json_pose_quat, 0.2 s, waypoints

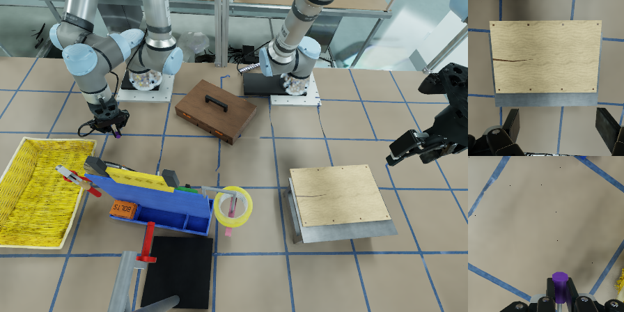R 382 -384 113, 11 -7 -99, 54 -83 11, 14. L 640 413 412, 0 0 -100, -8 100 0, 76. Camera 860 13 813, -48 5 -87, 1 100 5
{"right": {"position": [0.382, -0.384, 0.113], "rotation": [0.047, 0.957, 0.284, 0.042], "gripper": 0.014}, "left": {"position": [0.640, 0.413, 0.412], "rotation": [0.002, -0.039, 0.999, 0.000], "gripper": 0.076}}

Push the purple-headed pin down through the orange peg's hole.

{"right": {"position": [0.427, -0.346, 0.162], "rotation": [0.056, 0.963, 0.227, 0.137], "gripper": 0.000}, "left": {"position": [0.640, 0.414, 0.412]}}
